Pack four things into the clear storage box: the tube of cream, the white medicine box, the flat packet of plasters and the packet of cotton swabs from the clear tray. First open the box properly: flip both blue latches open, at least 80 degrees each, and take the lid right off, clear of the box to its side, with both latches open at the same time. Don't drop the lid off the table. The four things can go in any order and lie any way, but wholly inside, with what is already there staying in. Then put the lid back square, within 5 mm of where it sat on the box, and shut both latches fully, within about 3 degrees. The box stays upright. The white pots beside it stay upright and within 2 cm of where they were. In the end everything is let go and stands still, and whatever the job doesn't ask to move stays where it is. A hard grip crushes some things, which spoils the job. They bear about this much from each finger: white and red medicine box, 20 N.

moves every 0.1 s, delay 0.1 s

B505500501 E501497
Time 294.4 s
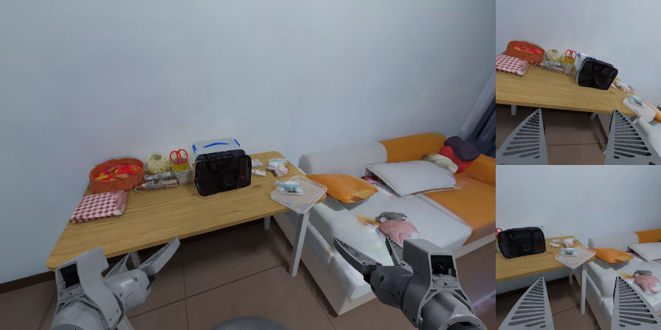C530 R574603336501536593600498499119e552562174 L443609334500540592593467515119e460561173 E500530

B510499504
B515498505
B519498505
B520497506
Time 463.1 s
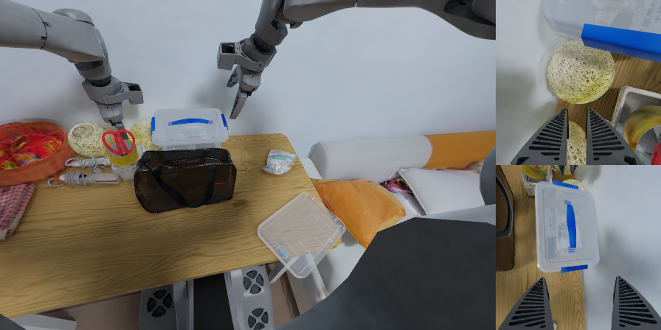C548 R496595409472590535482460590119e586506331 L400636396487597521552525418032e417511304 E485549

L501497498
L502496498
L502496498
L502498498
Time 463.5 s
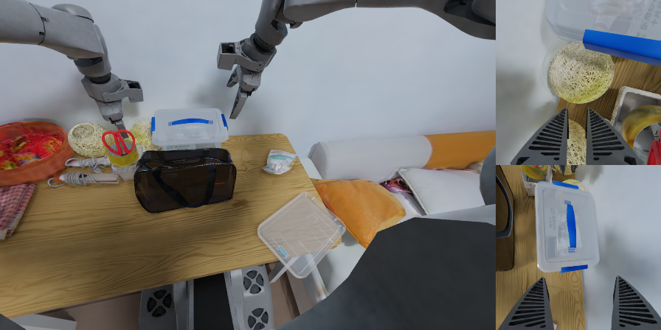C548 R496595409472590535482460590119e586506331 L400633396487597521552525418032e417510304 E485549

L502498498
L503497498
L504496499
L504497499
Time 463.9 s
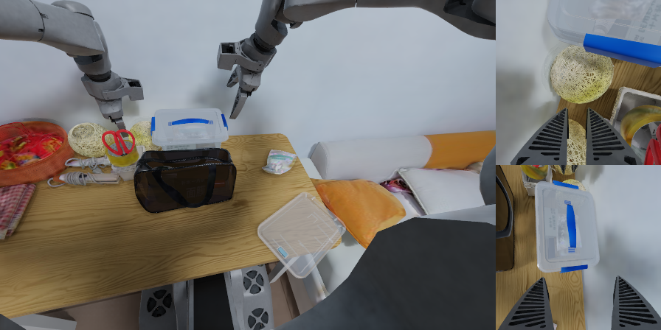C548 R496595409472590535482460590119e586506331 L401632396487597521553525419032e417509304 E485549

L505498499
L506498500
L507498500
L505498500
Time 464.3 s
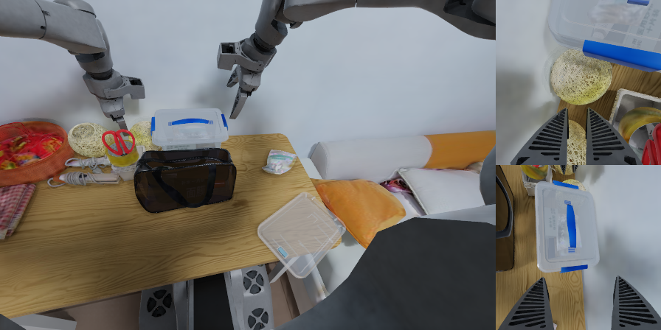C548 R496595409472590535482460590119e586506331 L402631396487597521552525419032e418509304 E485549

L505499500
L506499500
L507499500
L505499500
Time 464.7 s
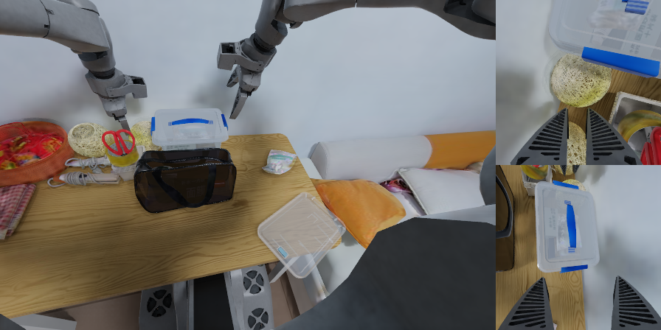C548 R496595409472590535482460590119e586506331 L404630397487597521552525418032e419508304 E485549

L505499501
L506499501
L507500500
L505501499
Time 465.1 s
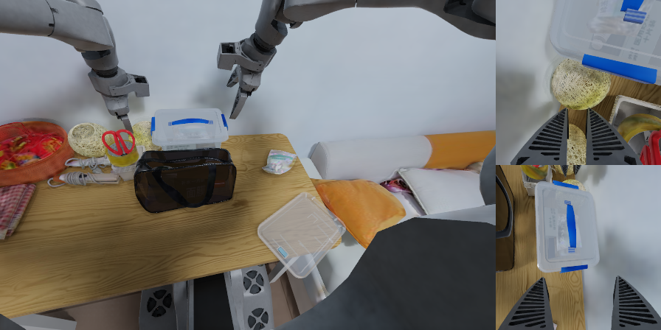C548 R496595409472590535482460590119e586506331 L405630398487597521552525419032e420508305 E485549

L505501500
L506501500
L508501499
L506502499
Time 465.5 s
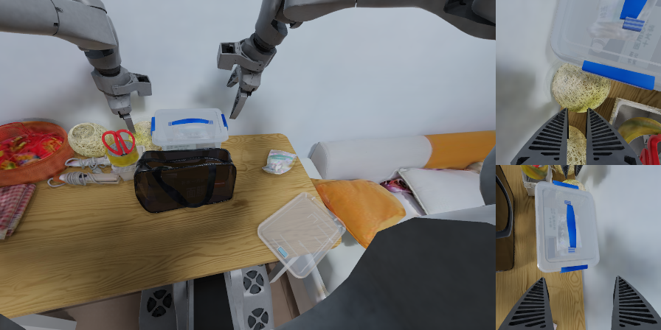C548 R496595409472590535482460590119e586506331 L407629399486597521552525419032e421508305 E485549

L505502499
L506502500
L507503500
L506503499
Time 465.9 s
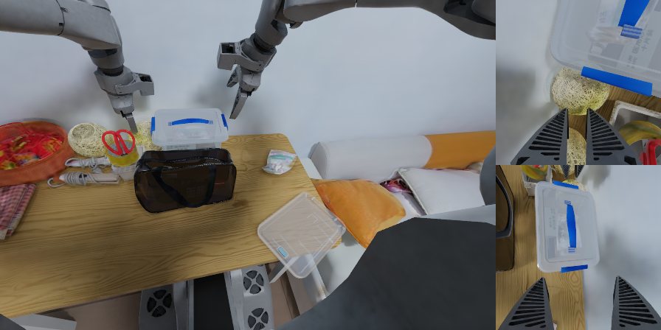C548 R496595409472590535482460590119e586506331 L409629399487597521552525419032e423509306 E485549

L504504498
L504505499
L503507499
L503508499
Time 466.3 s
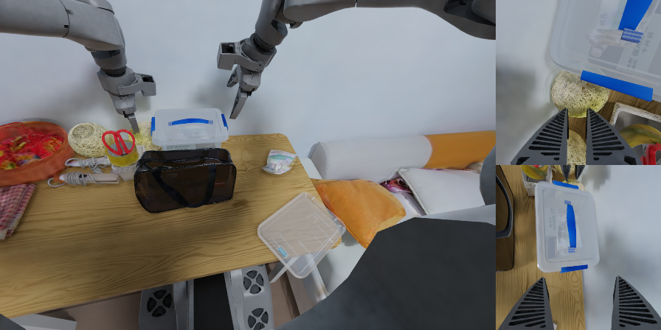C548 R496595409472590535482460590119e586506331 L410630400486597521553525419032e424509306 E485549

L502507499
L502507499
L502507500
L502507500
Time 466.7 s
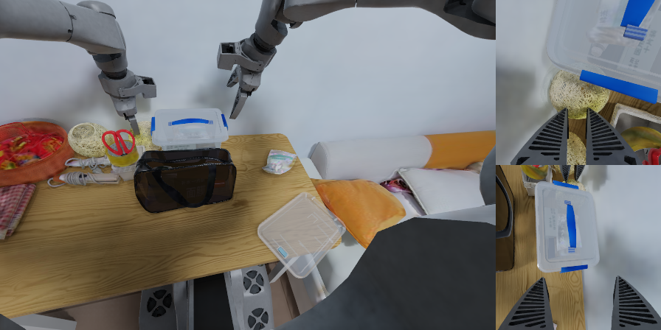C548 R496595409472590535482460590119e586506331 L409632400486597521553525419032e425511307 E485549

L502507500
L502507500
L503505499
L503503499
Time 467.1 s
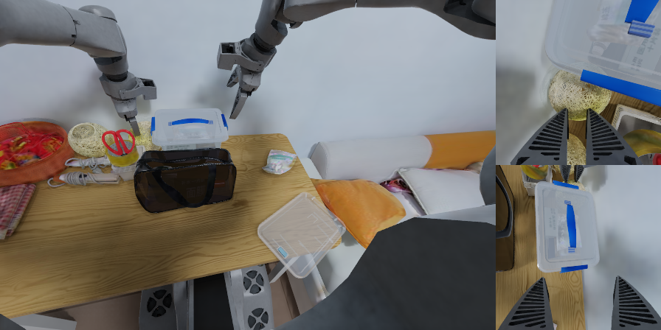C548 R496595409472590535482460590119e586506331 L409634400486597521553525419032e426513307 E485549

L502502499
L502502499
L502503498
L502503498
L502502499
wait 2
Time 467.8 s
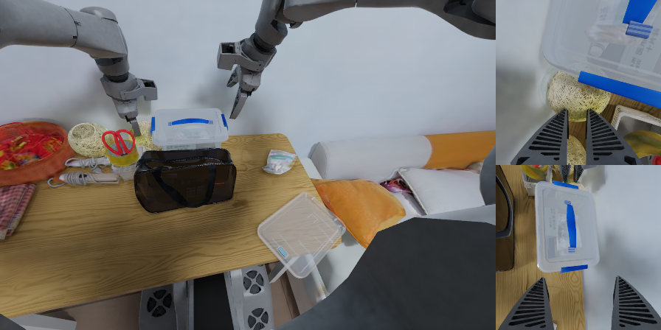C548 R496595409472590535482460590119e586506331 L410634400487597521553524419032e426513307 E485549

hold
L498501498
L496501497
L496501498
L496501498
L495501498
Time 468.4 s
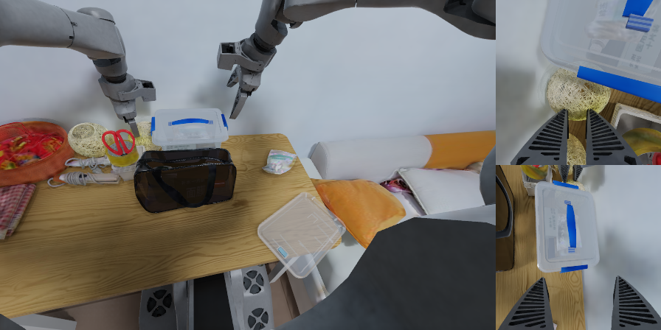C548 R496595409472590535482460590119e586506331 L409635399487597520553524419032e424513307 E485549

L495500498
L495500498
L494501498
L495501498
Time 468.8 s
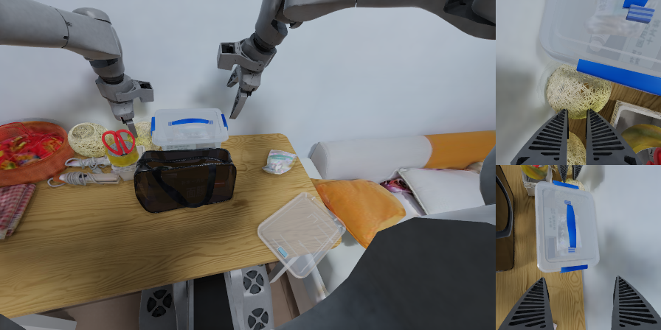C548 R496595409472590535482460590119e586506331 L407635398487597520553524418032e423512306 E485549

L495501497
L495502497
L495502497
L495502497
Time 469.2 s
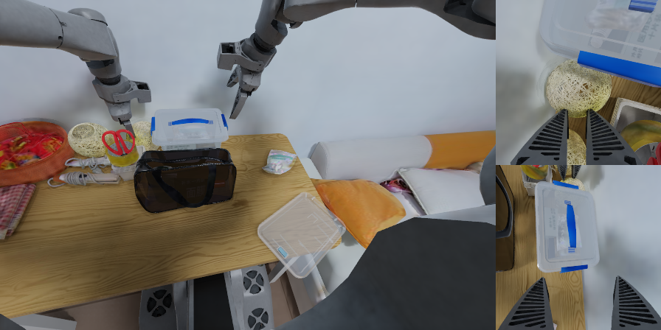C548 R496595409472590535482460590119e586506331 L405635398487597521553524419032e421512306 E485549

L495502496
L495503497
L496503497
L496503497
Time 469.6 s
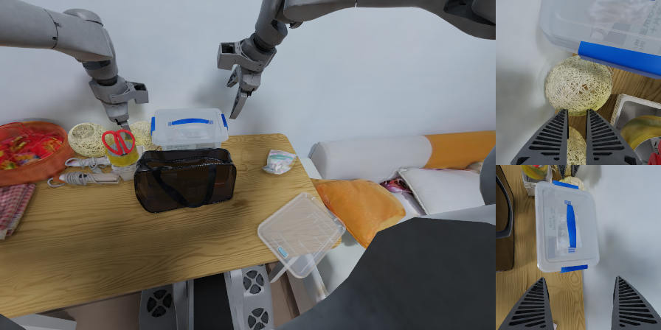C548 R496595409472590535482460590119e586506331 L403636397487597521553525419032e419512305 E485549

L496504496
L498503497
L499502498
hold
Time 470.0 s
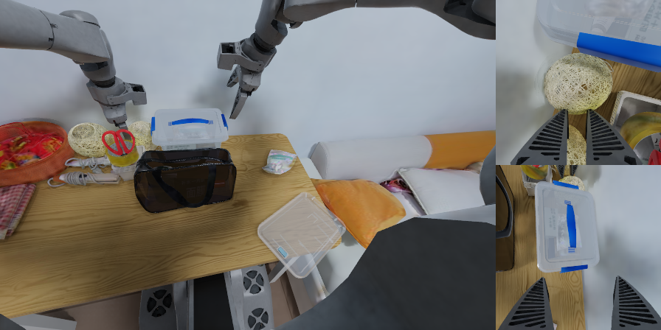C548 R496595409472590535482460590119e586506331 L402637396487597520553524419032e418512305 E485549

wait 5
L501501501
L502501501
L503501501
L504501500
L505502500
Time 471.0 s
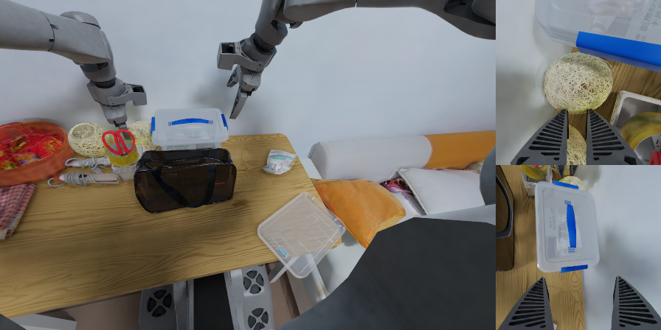C548 R496595409472590535482460590119e586506331 L402637396487597521552525418032e419512305 E485549

L505502500
L505503499
L504503499
L504504498
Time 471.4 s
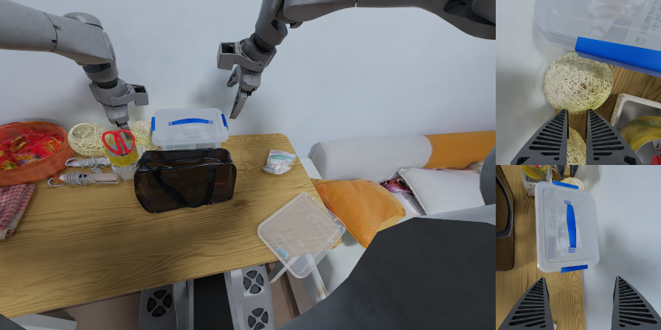C548 R496595409472590535482460590119e586506331 L403637397487597521552525419032e419513305 E485549

L500500500
L500500500
hold
hold
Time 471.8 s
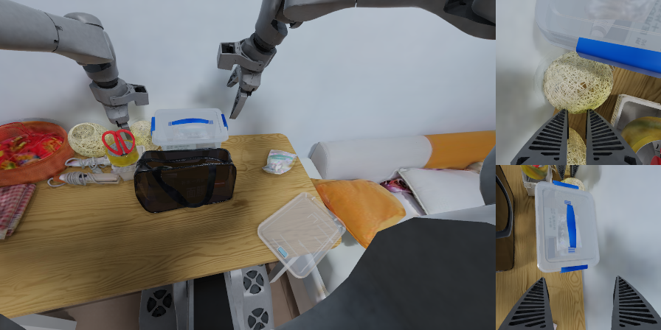C548 R496595409472590535482460590119e586506331 L403637397487597521553524419032e420513305 E485549

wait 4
L500500501501504500500
L499500503501507500500
L498500503500508500500
L499499503500508500500
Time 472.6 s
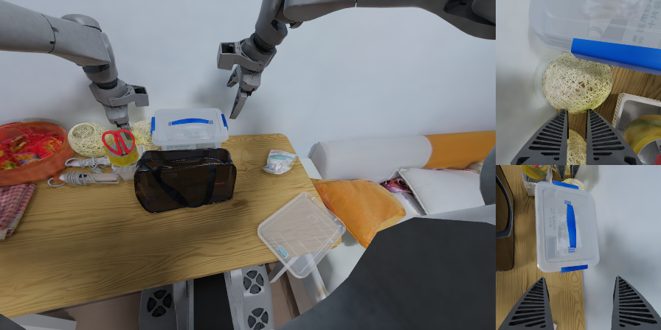C548 R496595409472590535482460590119e586506331 L404638397488597522547525415032e418513305 E485549

L499499504500508500500
L499499504500508500500
L499499504500508500500
L498499504500508500500
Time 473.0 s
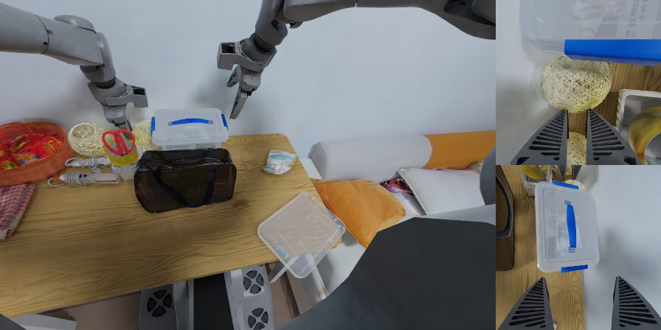C548 R496595409472590535482460590119e586506331 L404638399490597523536525410032e418513304 E485549

L498498504500508500500
L498499504501507500500
L498500503501504500500
L498499501
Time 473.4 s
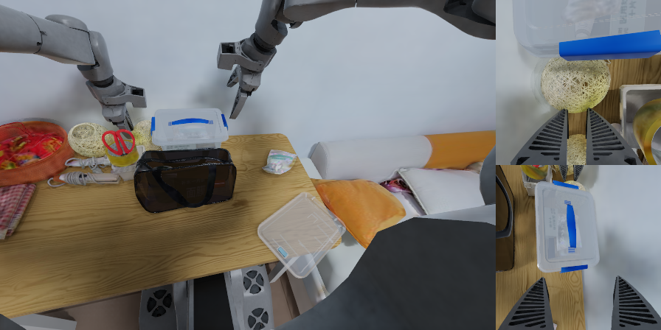C548 R496595409472590535482460590119e586506331 L404638400493597524527525407032e417513304 E485549

L498499501
L497499501
L497499502
L498499502
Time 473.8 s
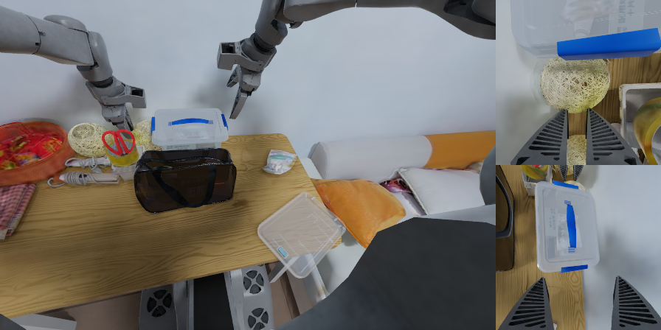C548 R496595409472590535482460590119e586506331 L404638400493597524526525407032e417514304 E485549

hold
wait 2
L499497500
L499495500500498500500
L499493500
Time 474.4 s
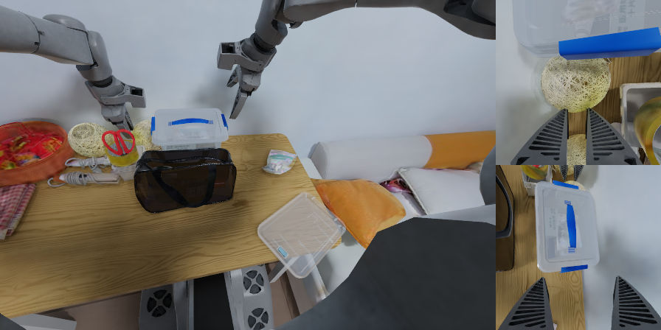C548 R496595409472590535482460590119e586506331 L403637400493597524526525407032e417513304 E485549

L500493500500497500500
L500493500
L500493499500497499500
L500493499
